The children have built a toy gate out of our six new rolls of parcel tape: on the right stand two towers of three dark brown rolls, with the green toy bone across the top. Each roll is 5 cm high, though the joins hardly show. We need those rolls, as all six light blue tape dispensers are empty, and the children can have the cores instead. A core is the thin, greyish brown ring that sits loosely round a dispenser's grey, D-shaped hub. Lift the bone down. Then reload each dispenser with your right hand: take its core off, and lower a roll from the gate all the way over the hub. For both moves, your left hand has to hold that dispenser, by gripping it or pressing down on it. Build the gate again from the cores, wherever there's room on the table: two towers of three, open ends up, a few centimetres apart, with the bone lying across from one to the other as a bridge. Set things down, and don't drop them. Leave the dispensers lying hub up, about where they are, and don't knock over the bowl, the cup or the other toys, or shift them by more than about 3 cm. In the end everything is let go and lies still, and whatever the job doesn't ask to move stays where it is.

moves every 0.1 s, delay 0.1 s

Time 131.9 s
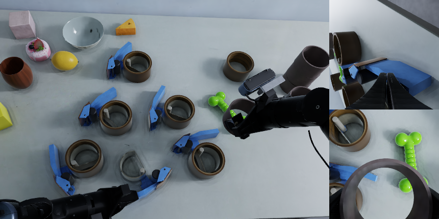C562 R561640323473588539586504550081 L499666277576559528445581479002

R568491529502533499490 L491513495498500506500
R569492528502533499490 L490514494497500507500
R570492528502533499490 L489515494497500507500
R570492528502534499490 L489515495497500507500
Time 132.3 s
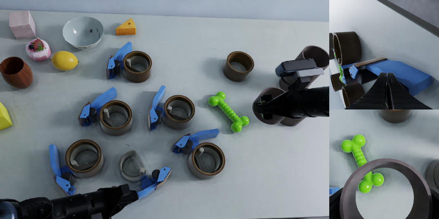C562 R582639332489588546599505516081 L499666277576559528445581479002

R569492527502533499490 L489515495497500507500
R568492526502533499490 L490515495497500507500
R557492521502527499490 L489515494497500507500
R547493517502522499490 L489515495497500507500
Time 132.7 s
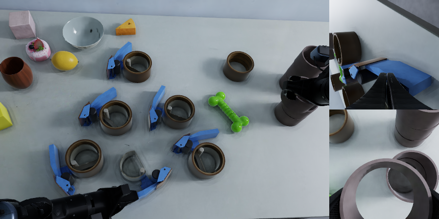C562 R603639341506588547598505480081 L499666277576559528445581479002

R529493511502513499490 L490514495498500507500
R517494506501507498490 L490514495497500507500
R509495503501503498490 L489515494497500507500
R507495502 L489515494497500507500
